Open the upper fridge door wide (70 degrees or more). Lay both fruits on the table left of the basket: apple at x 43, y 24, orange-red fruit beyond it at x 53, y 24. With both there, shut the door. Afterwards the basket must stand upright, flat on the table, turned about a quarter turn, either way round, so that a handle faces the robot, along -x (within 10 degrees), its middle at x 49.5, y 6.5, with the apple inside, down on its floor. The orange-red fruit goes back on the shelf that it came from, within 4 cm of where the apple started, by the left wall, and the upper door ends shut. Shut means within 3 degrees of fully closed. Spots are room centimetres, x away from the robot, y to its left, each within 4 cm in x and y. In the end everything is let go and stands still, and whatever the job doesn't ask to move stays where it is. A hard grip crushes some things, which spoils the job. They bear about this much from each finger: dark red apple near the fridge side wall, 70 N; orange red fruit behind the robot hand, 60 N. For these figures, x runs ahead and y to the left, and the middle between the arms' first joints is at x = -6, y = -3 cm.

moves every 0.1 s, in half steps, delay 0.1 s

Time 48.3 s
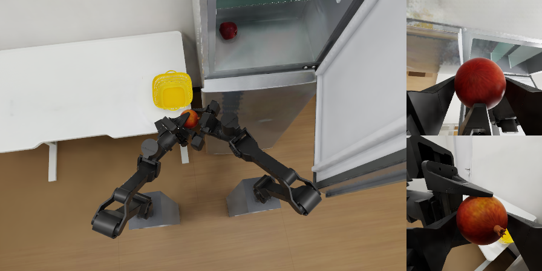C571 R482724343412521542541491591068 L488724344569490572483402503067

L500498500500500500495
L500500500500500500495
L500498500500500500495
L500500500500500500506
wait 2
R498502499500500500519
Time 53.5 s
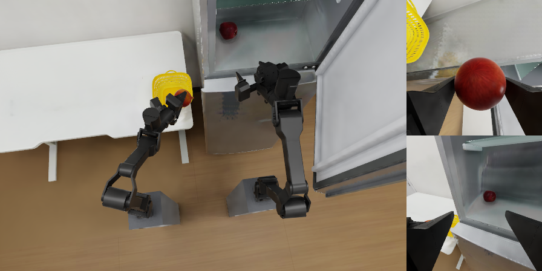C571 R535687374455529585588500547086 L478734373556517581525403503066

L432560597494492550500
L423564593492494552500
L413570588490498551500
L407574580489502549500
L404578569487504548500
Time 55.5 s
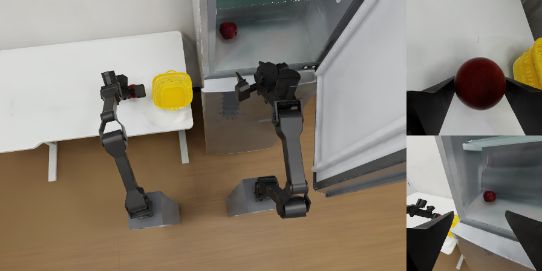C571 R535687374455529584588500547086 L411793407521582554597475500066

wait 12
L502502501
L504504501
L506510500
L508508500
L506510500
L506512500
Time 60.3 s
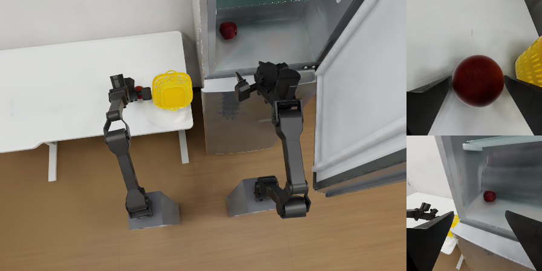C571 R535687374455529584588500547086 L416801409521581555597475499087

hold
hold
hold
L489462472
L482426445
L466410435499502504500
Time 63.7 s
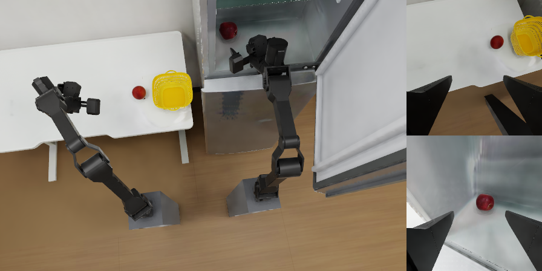C571 R532698408454533583587500549086 L378744365509589545599496487086

R492564597498498499500
R494554573
R496536545
R497512518
R501500504
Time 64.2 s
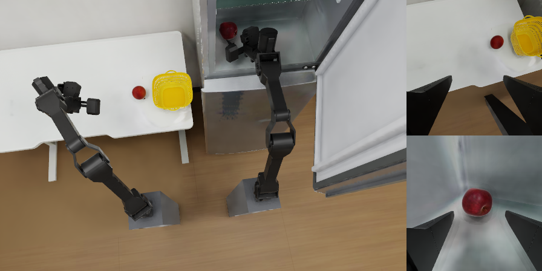C571 R530712427453534581587501550086 L378744365509589545599496487086

hold
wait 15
R493502509498498499500
R485506517
R483508522500496500500
R484510520
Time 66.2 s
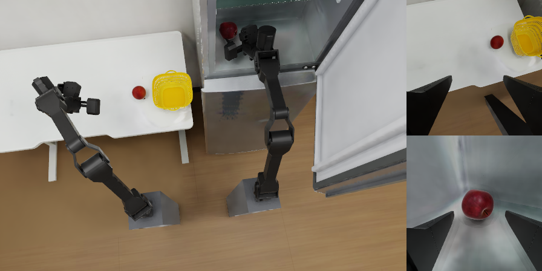C571 R529712429452535581586501551086 L378743365509589546599496487086

R486508521
R487508523500498500500
R485508525
R485512525
R485512525500498500500
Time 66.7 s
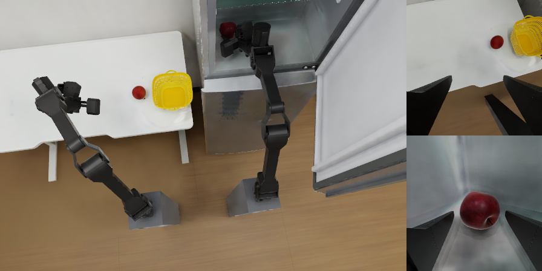C571 R525715435451534580585501552086 L378743365509589546599496487086

R485510523500496500500
R485510523
R492506512500498500495
R497502503500500500495
R502502501498500499491
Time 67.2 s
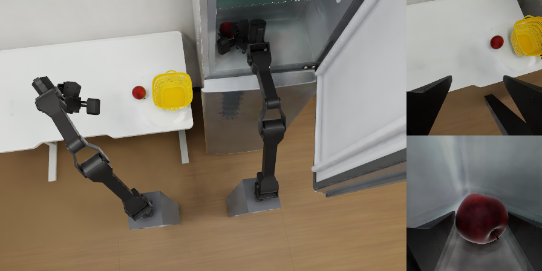C571 R522717439449535579584501554081 L378743365509589546599496487086

R500500500500500500491
R500500500500500500491
R499504502500500500491
R499500502500500500495
R498502499500500500491
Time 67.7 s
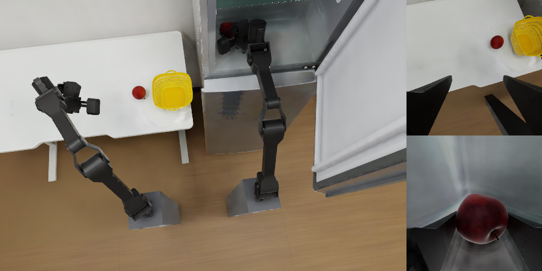C571 R522717439449535579584501554070 L378743365509589546599496487086

R500500500500500500495
R500502500500500500495
R521474470500506500495
R540452438500510500505
R548440422500512500500
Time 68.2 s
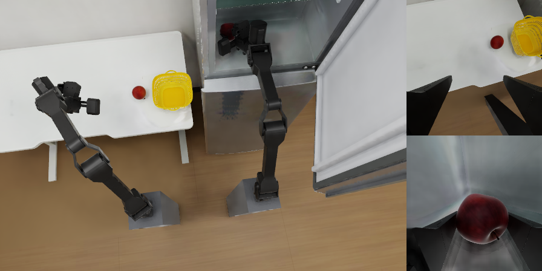C571 R524716436451536579585501553069 L378743365509589546599496487086

R547430420502510501500
R541436418500512500500
R534438416502512501500
R528438414502514501500
R528438414500514500500
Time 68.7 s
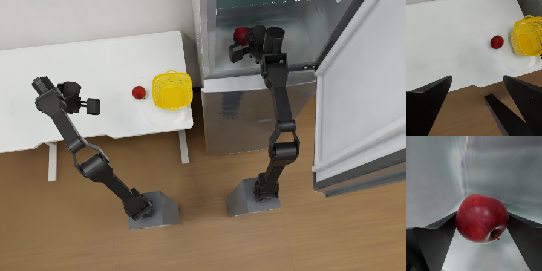C571 R535699416459535584590500543069 L378743365509589546599496487086

R526436412500514500500
R525436409502514501500
R523438411502514501500
R523440411500514500500
R514462448500508500500
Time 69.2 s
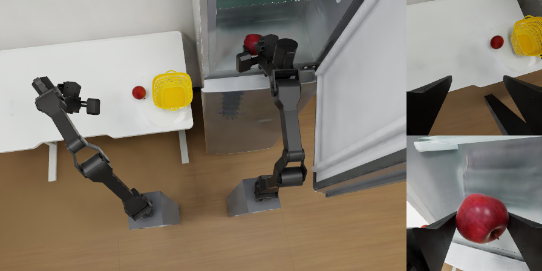C571 R541683394470535589595500532069 L378743365509589546599496487086

R505486481
hold
hold
R498496499
R498496499
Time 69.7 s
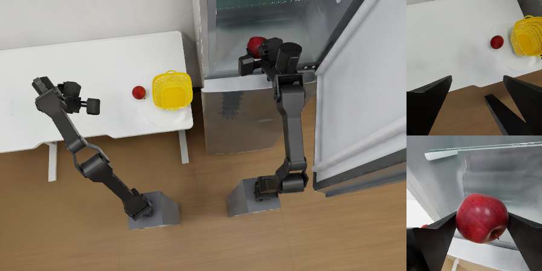C571 R543680390472535589595499530069 L378743365509589546599496487086

hold
R501496498
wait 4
R492504500
R471510494500494500500
R437522487500488500500
R411534477501484498500
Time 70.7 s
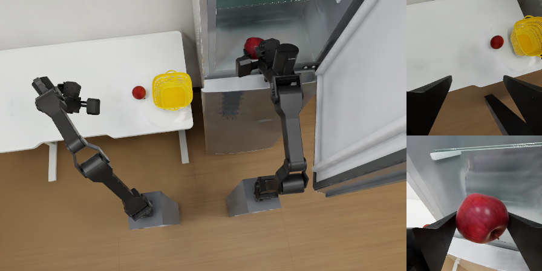C571 R538681389470535589595499533069 L378743365509589546599496487086

R388544463500480500500
R376552447500478500500
R369558433500476500500
R371562419500474500500
R379564406502474501500
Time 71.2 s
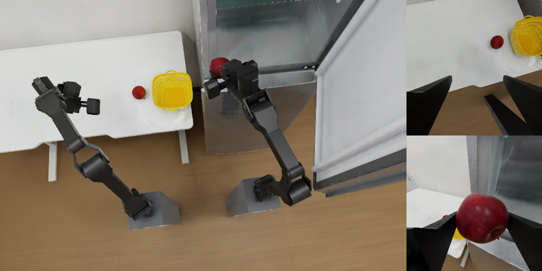C571 R508693375453535581586498550069 L378743365509589546599496487086

R393564398502474501500
R410560398502476501500
R429554406500480500500
R446546419499482502500
R463534438499486502500
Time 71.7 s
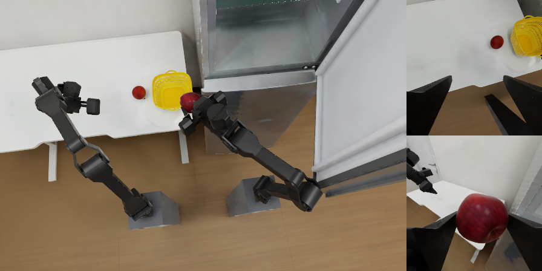C571 R484707350437534570574497568069 L378743365509589546599496487086

R482520462502492501500
R494506484
hold
hold
hold
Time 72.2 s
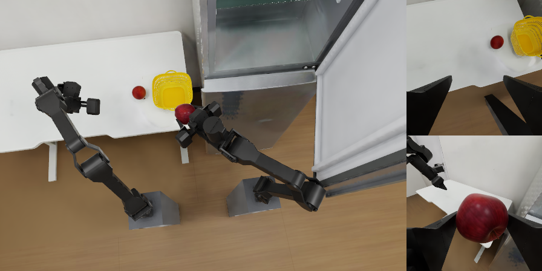C571 R481710343433533567570498571069 L378743365509589546599496487086

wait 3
R495500503
R489500509
R475500514
R463496523500502500500
R450500532
R440500537
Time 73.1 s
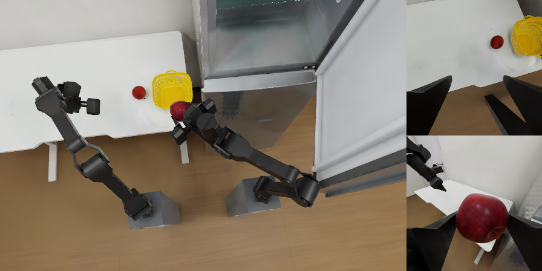C571 R475710346434533567571497571069 L378743365509589546599496487086

R430506543499502502500
R420512549
R413522553500504500500
R406534555
R401546558500504500500
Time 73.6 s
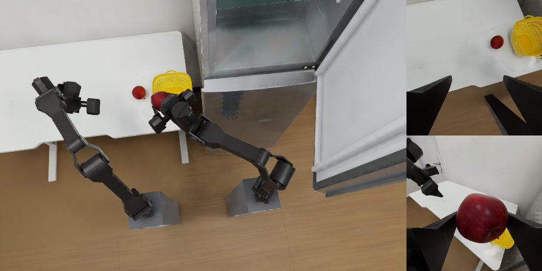C571 R456715358435533569572497569069 L378743365509589546599496487086

R399558557
R402570556499504502500
R405586552
R408594549502504501500
R414604543
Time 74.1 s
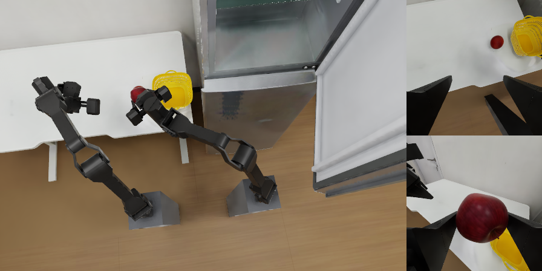C571 R432734372437533570574497567069 L378743365509589546599496487086

R421612536500504500500
R431614531
R441618525499504502500
R451616520
R460610516502504501500
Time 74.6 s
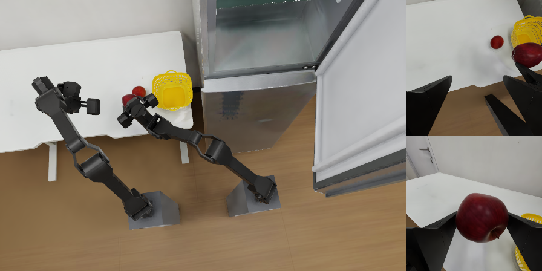C571 R415764379439533572576497565069 L378743365509589546599496487086

R468602510
R478594506
R486582505
R491564502
R494546500500502500500
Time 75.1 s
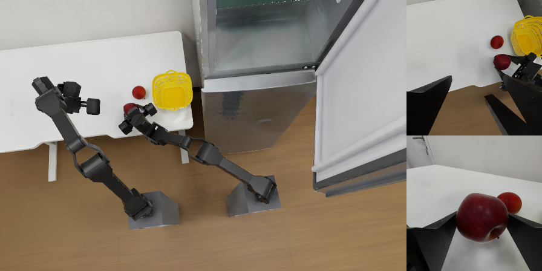C571 R409788381440533573577496564069 L378743365509589546599496487086

R496526501
R498508499
hold
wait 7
R500504500499500502490
R499508498
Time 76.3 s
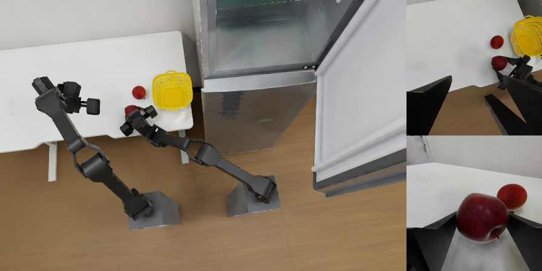C571 R409793381441533574577496563069 L378743365509589546599496487086

R500510500
R500510500
R498504499
R500506500
R500508500
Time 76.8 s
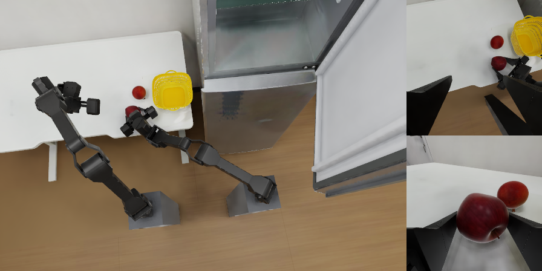C571 R409795381441533574577497563068 L378743365509589546599496487086

R500510500
R500510500
R500508500
R499506502
R499506502
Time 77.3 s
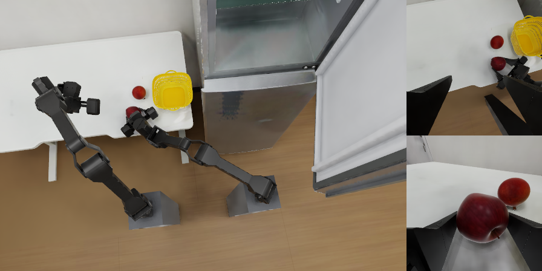C571 R409797381441533574577497563068 L378743365509589546599496487086

R498508499
R501510498
R500506500
R500506500
R499506502
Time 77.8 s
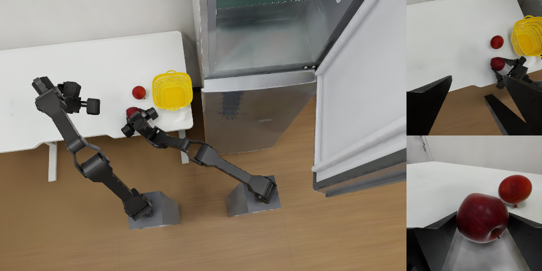C571 R409798381441532574577497563068 L378743365509589546599496487086

R500510500
R500506500
R501506498
R500510500
R500512500
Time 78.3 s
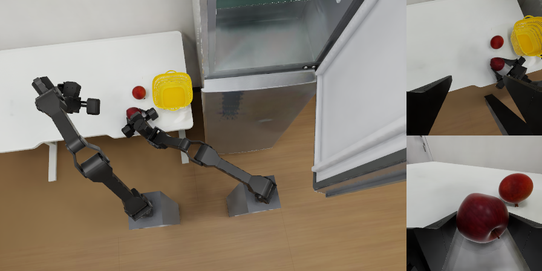C571 R409799381441532574577497563068 L378743365509589546599496487086

R499512498
R500500500
R500500500
R500506500
R501506498
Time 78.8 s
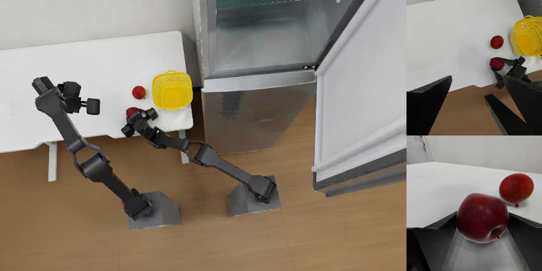C571 R409799381441532574577497563068 L378743365509589546599496487086

R500504500500500500517
R500504500500500500517
R501506498500500500512
R502504499
R501504498
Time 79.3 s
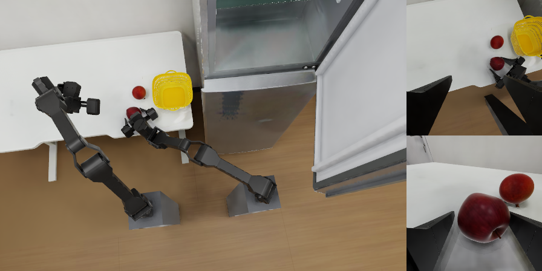C571 R409799381441531574577497563084 L378744365509589546599496487086

R500504500
hold
R522464481
R542430462500498500500
R550408456500496500500
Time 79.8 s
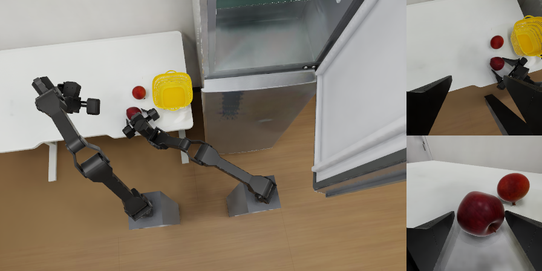C571 R412796378441533574577497563084 L378744365509589546599496487086

R550404456501494502500
R556412455
R558414456500494500500
R557412458500494500492
R559410460500494500492
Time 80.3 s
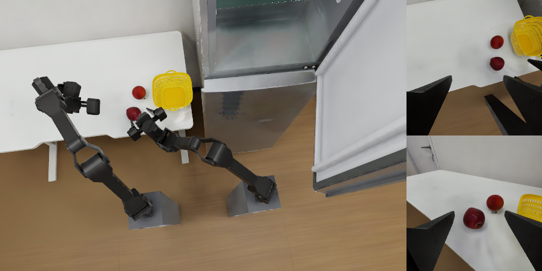C571 R425772368438531572575498566081 L378744365509589546599496487086

R534448474500496500485
R509482490500498500485
R499502498501500498485
R500502500500500500485
R500500500500500500485
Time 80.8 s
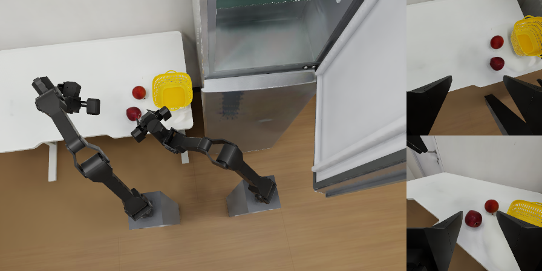C571 R430762364436531570573498568047 L378744365509589546599496487086

R498498499500500500485
R500498500500500500485
R499498502500500500485
R500502500500500500489
R500500500500500500487
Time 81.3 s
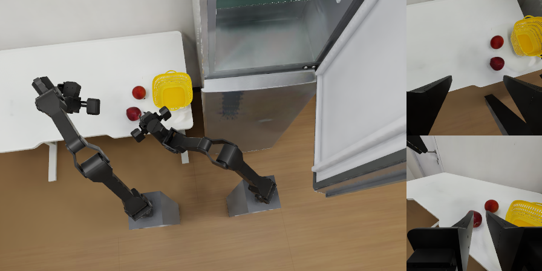C571 R430762364436531570573498568010 L378744365509589546599496487086

hold
R500500500500500500496
R500500500500500500495
hold
hold
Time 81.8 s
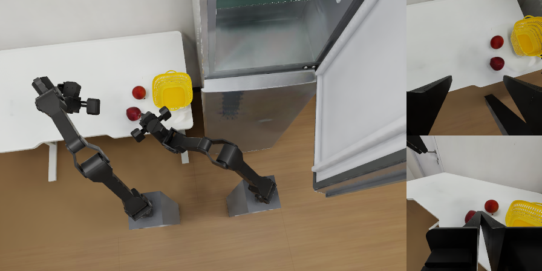C571 R430762364436531570573498568000 L378744365509589546599496487086

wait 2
R501494502
R502476507501500502500
R507450512503500505500
R511420520502500507500
R518396524502500507500
R529376524504500509500
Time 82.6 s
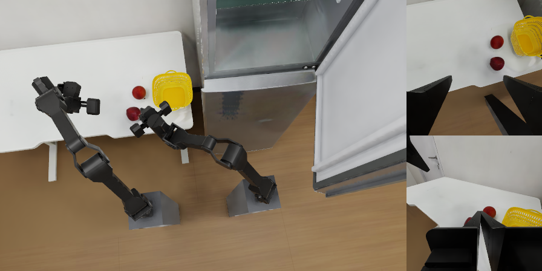C571 R431751367435529571574500568000 L378744365509589546599496487086

R541354524506500510500
R556334522507500512500
R572318511509500513500
R591312500511498513500
R611302487511498513500
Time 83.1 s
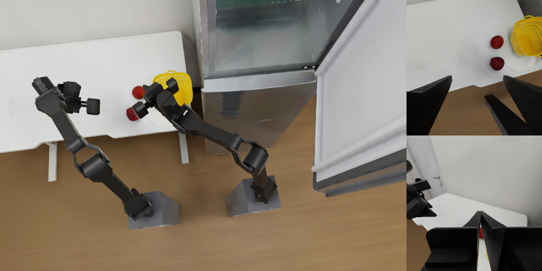C571 R444710373433518572574504568000 L378744365509589546599496487086

R629300469513500514500
R643306446513500514500
R659316421515500514500
R669330397517498513500
R678348375518500511500
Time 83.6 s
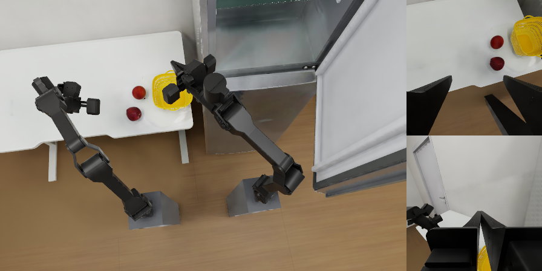C571 R478660362431501573573505568000 L378743365509589546599496487086

R680370351520500512500
R680398330520500512500
R672426313521500508500
R657456301521500506500
R642486292521502506500
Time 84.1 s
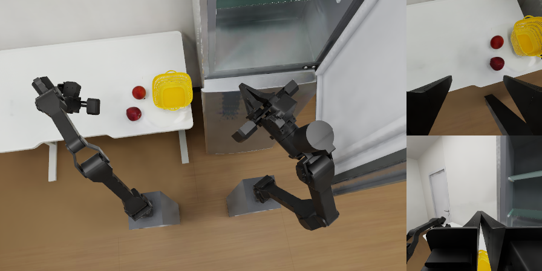C571 R523631320432481571572500570000 L378743365509589546599496487086

R628514293521502506500
R609536292521502506500
R587558304520500503500
R570574316520502501500
R553586330519502499500
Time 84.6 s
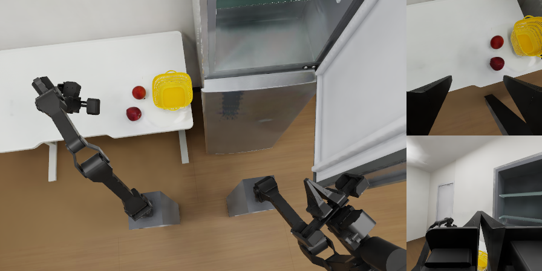C571 R554637267435462566573491567000 L378743365509589546599496487086

R537592350517502498500
R525594372515502500500
R515588392513500499500
R507578415511502499500
R504566433509500498500
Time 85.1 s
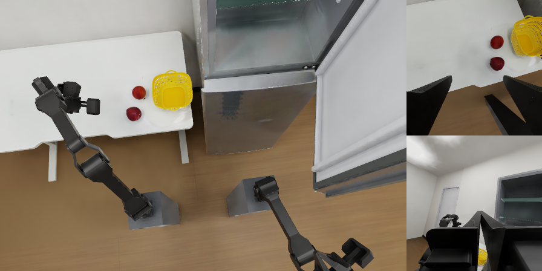C571 R562660233436453561574481564000 L378743365509589546599496487086

R503550453508500500500
R501528475
R500510492
hold
hold
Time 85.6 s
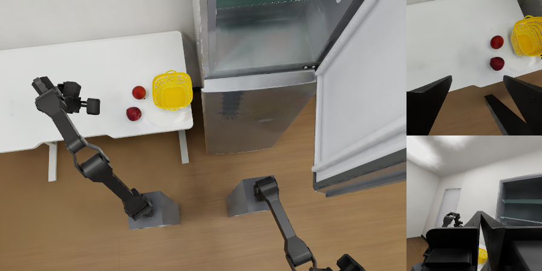C571 R562669224436450559574478563000 L378743365509589546599496487086

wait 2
R509500505
R540498511498498506500
R581494529496496513500
R617492549493494519500
R638492571490494522500
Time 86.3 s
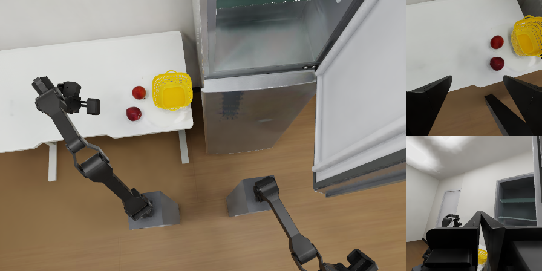C571 R573668228437448558574483565000 L378743365509589546599496487086

R645496590487494525500
R641500612483492524500
R632504624481492524500
R612508626480492521500
R586510617481494516500
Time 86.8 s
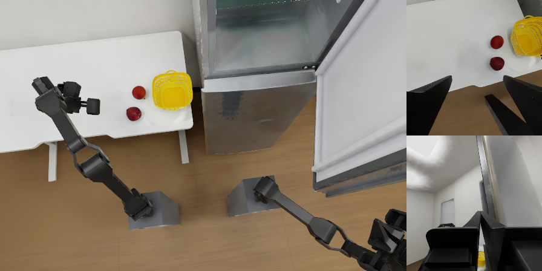C571 R608668255444444562570508571000 L378743365509589546599496487086

R559510593487496511500
R533508559492498506500
R512504524
R503502503
hold
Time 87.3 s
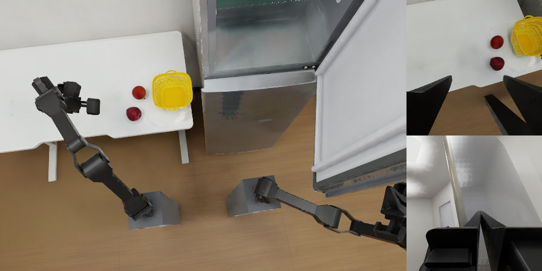C571 R619669273446446565567520572000 L378743365509589546599496487086

hold
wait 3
R489500503499502498500
R477502508497502495500
R472504511496502493500
R472504511496502493500
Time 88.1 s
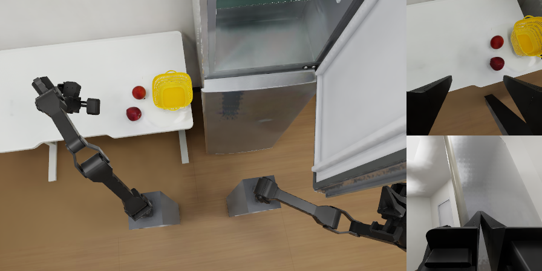C571 R616669273446449566568519571000 L378743365509589546599496487086

R473502509496502493500
R473504509496502493500
R473504509496502493500
R473504509498502493500
R473504509498504493500
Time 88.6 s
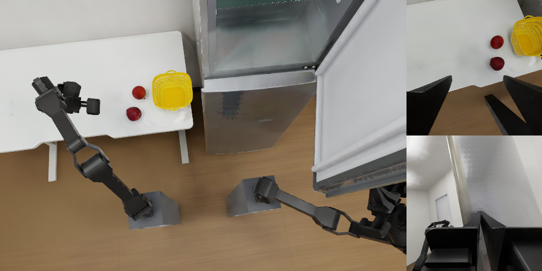C571 R609670276444455569571517569000 L378743365509589546599496487086

R470504510496504493500
R473504509494504492500
R472504511494504490500
R472502511494504490500
R470504510494504490500
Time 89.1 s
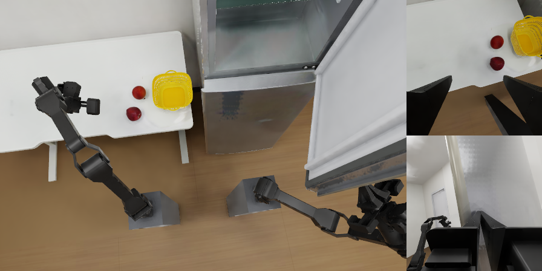C571 R602671278443461572574514566000 L378744365509589546599496487086

R472502511494504492500
R472504511494506490500
R472502511494506490500
R472504511494506490500
R473504509496504493500
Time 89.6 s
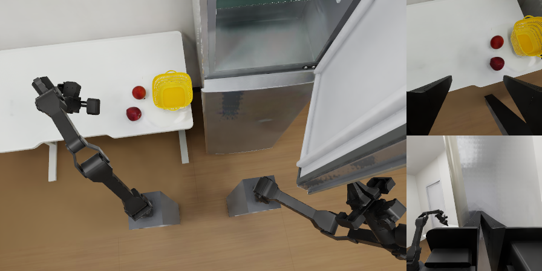C571 R595671280443470576578511562000 L378744365509589546599496487086

R472504511496504493500
R472502513494506492500
R470504510494506490500
R479502507497502495500
R482502505497504495500
